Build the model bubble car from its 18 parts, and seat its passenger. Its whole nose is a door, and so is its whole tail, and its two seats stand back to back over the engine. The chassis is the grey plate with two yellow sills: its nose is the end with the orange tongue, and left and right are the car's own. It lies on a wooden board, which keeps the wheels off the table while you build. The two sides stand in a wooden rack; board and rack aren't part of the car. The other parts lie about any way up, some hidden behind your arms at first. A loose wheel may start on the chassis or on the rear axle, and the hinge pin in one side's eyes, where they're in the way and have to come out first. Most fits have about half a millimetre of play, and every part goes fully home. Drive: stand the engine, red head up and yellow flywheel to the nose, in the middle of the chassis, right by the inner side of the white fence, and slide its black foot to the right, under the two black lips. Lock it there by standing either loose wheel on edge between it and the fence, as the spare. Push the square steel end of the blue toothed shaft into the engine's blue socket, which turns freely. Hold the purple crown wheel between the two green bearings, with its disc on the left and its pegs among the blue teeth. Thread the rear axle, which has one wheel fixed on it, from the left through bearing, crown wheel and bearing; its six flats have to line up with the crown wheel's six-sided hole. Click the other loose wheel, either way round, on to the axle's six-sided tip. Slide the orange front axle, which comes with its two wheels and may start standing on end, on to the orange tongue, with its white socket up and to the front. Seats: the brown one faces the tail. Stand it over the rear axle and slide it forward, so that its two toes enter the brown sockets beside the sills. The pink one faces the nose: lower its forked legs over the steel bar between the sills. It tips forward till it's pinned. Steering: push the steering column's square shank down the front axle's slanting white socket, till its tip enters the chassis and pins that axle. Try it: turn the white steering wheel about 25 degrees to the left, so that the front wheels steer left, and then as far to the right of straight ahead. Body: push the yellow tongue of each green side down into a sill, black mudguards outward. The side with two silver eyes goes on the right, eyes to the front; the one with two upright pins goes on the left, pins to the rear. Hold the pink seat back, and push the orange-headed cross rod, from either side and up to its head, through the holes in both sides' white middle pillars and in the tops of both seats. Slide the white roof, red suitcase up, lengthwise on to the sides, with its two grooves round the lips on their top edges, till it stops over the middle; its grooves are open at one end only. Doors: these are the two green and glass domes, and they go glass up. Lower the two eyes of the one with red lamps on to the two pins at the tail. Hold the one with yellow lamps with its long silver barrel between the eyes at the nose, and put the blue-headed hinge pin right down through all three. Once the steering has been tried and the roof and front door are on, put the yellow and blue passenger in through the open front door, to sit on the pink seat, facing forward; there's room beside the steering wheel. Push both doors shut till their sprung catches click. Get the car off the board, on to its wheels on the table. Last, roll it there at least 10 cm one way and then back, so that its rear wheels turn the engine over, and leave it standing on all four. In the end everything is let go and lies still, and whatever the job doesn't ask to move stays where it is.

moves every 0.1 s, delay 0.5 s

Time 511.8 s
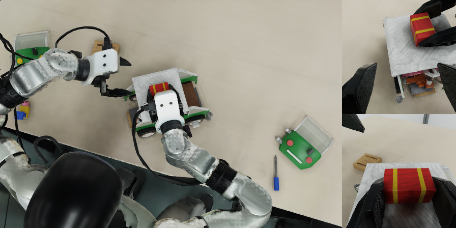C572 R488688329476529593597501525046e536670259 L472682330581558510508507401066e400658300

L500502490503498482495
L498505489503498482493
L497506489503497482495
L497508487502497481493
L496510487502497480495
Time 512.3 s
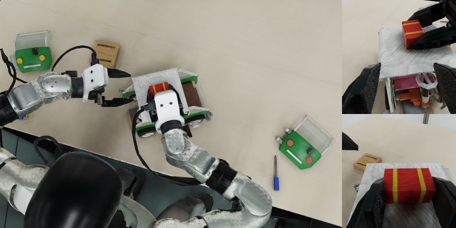C572 R488688329476529593597501525046e536670259 L472685326593533515514505401057e392661292

L493517483503497481491e498539487
L490522479503496482493e500543481
L489523479504497489495
L491519481504499495500
L492519482
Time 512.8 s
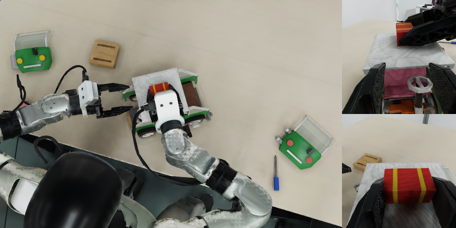C572 R488688329476529593597501525046e536670259 L471689321598507520520502402047e390669289

L494518482
L496512487
L496510489
L496509490
L496510489
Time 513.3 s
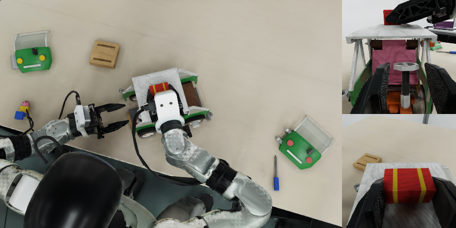C572 R488688329476529593597501525046e536670259 L467699314596488525525500403039e390683283

L497509489
L498509490
L498508490
L497508490
L497507490
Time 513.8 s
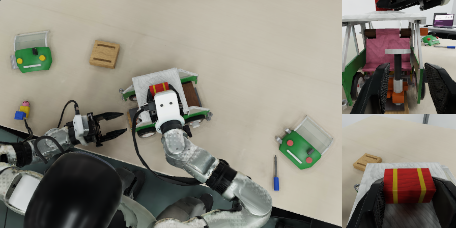C572 R488688329476529593597501525046e536670259 L466704310596488525526501403039e391686280

L498505492
L499503493
L499502494
L499502494
L500502494
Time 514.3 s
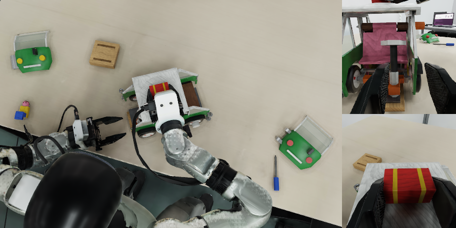C572 R488688329476529593597501525046e536670259 L465708308596488525526501403039e391688279

L500500495
L500499497
L500499498
hold
hold
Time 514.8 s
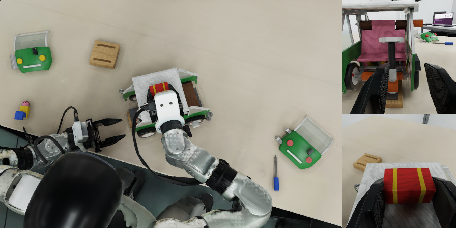C572 R488688329476529593597501525046e536670259 L464708308596488525525501403039e391688278

L507505500500499501475
L513509500500498501475
L515511500500498502487
L513509502500498502500
L511505503
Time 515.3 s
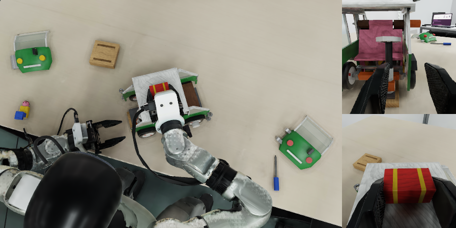C572 R488688329476529593597501525046e536670259 L464708306596488525525500403039e391688278

L510503503
L506502502
L507501502
L508500502
L509499502
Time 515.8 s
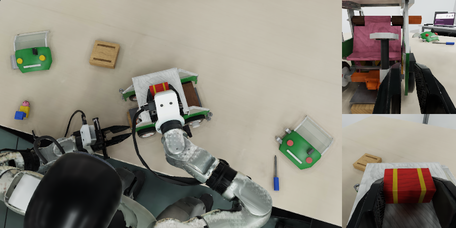C572 R488688329476529593597501525046e536670259 L469710307596488527527500404014e393692278

L509499502
L506499501500500500486
L503500500500500500486
L502500499500500500495
L502500499500500500495
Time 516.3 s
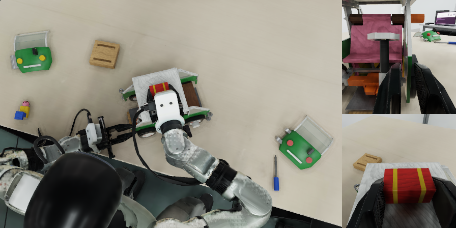C572 R488688329476529593597501525046e536670259 L472711308596489527527500404014e395693279

L502500499500501500495
L502500499
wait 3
R502500501
R505500502
R507500502
R508500503
R510500503
R512500504500501501490
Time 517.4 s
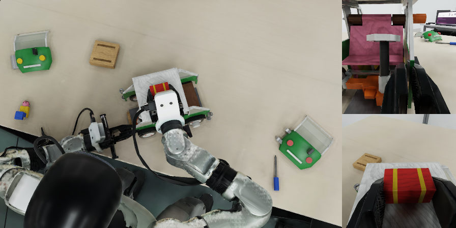C572 R488688329476529593597500525046e536670258 L474711308596490528528500404006e396694279

R513500504
R512500504
R507500502
R504500502
R503500501
